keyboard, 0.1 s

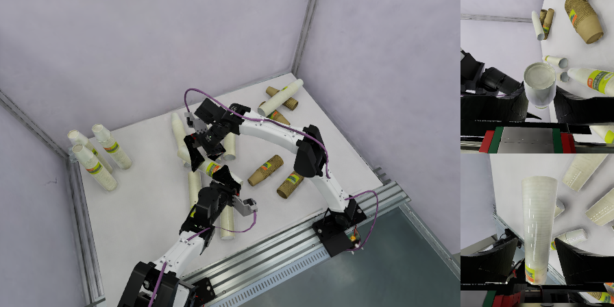R -106 839 460, -60 77 -20, 55 58 60, 84. L -15 823 413, 50 24 83, 0 96 -28, 45. Camera 1002, 0 86 51, 100 0 0

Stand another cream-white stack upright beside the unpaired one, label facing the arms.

R> d6 r4 w3 L> a7 s5 k1 q2 l2 x13
